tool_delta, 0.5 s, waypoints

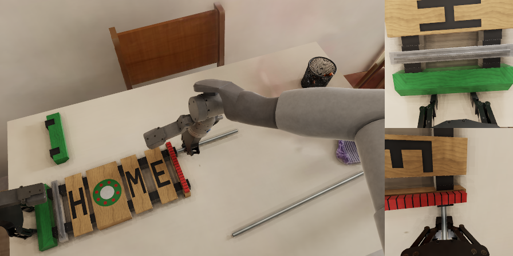R -20 791 420, -22 97 10, -36 -18 91, 8. L -425 794 206, 22 97 12, 36 3 -93, 55. Camera 811, 0 85 53, 100 0 0

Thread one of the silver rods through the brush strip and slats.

R509500502500500500492 L500500500500500500501
